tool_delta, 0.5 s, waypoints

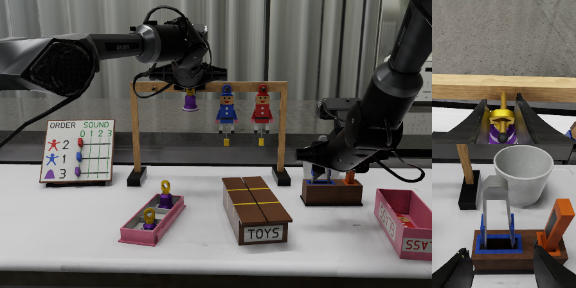R 214 227 723, -1 52 86, 100 0 1, 50. L -57 96 879, -2 44 90, 100 0 2, 19. Camera 323, 0 25 97, 100 0 0

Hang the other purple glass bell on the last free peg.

R500500500500500500501 L502500499500500500515
